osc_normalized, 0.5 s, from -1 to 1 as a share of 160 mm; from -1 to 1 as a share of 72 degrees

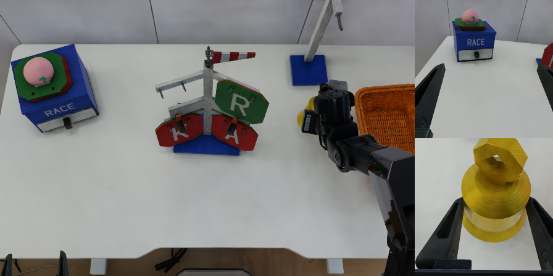R 463 -253 105, 68 -5 -74, -11 -99 -3, 63. L 116 341 226, 100 5 5, 5 -100 8, 97. Camera 39 25 1035, 36 0 -93, -1 -100 0

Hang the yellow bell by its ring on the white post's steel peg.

[0.312, -0.031, 0.613, 0.008, -0.175, 0.427, 0.55, 0.000, 0.000, 0.000, 0.000, 0.000, 0.000, -1.00]
